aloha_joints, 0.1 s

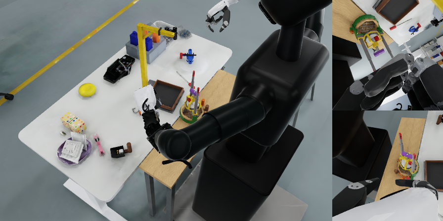R joints 112 -67 -11 98 -38 41 -8, 346 -166 404, -40 58 -71, 90 37 -21, 25, tips -15 121 192, -16 173 200, -26 128 150, -48 134 143, -69 139 137. L joints -75 71 28 -105 70 38 -21, 371 207 278, 0 -84 -54, 85 -29 44, 17, tips 57 136 190, 60 176 200, 60 135 146, 80 139 136, 101 145 128. Camera -145 775 1143, 40 -48 -78, -77 -64 0
[-1.304, 1.242, 0.485, -1.836, 1.221, 0.672, -0.369, 0.18, 0.057, 0.136, 0.190, 0.060, 0.176, 0.200, 0.060, 0.135, 0.146, 0.080, 0.139, 0.136, 0.101, 0.145, 0.128, 1.951, -1.172, -0.188, 1.718, -0.661, 0.710, -0.136, 0.26, -0.015, 0.121, 0.192, -0.016, 0.173, 0.200, -0.026, 0.128, 0.150, -0.048, 0.134, 0.143, -0.069, 0.139, 0.137]

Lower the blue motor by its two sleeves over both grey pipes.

[-1.304, 1.242, 0.485, -1.836, 1.221, 0.672, -0.369, 0.23, 0.057, 0.137, 0.190, 0.060, 0.176, 0.200, 0.060, 0.135, 0.146, 0.080, 0.139, 0.136, 0.101, 0.145, 0.128, 1.925, -1.152, -0.195, 1.712, -0.739, 0.689, -0.103, 0.31, -0.015, 0.121, 0.191, -0.016, 0.173, 0.200, -0.026, 0.128, 0.150, -0.048, 0.134, 0.143, -0.069, 0.139, 0.137]
